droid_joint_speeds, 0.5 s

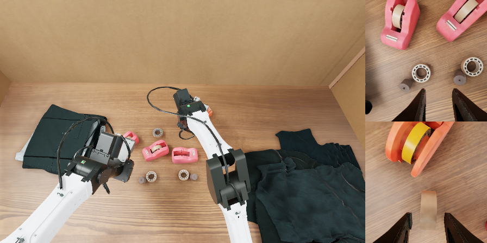R joints 21 140 120 -56 14 45, 515 -109 48, 30 -15 -94, -45 -89 -1, 36. L joints -20 86 61 -43 0 0, 324 138 129, 37 -12 -92, -32 -95 -1, 29. Camera 68 -48 889, 49 -1 -87, 0 -100 2

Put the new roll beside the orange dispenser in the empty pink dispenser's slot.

[0.00, 0.00, 0.00, 0.00, 0.00, 0.00, 0.91, 0.00, 0.00, 0.00, 0.00, 0.00, 0.00, 0.67]
